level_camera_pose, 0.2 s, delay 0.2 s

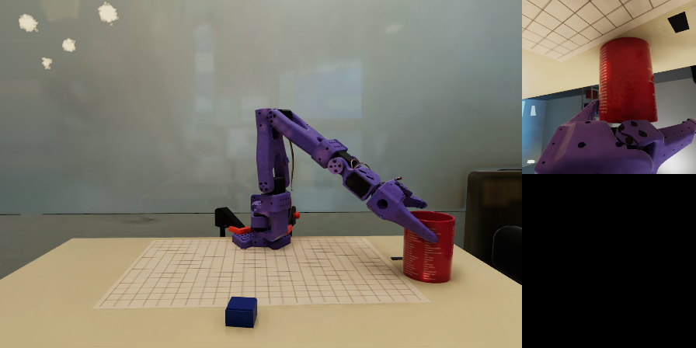R 235 143 500, 67 58 -47, 58 -2 81, 96. Camera 213, 0 12 99, 100 0 0
R559536375567558453558498581096

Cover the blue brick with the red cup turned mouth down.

R559540374579526444559498581096
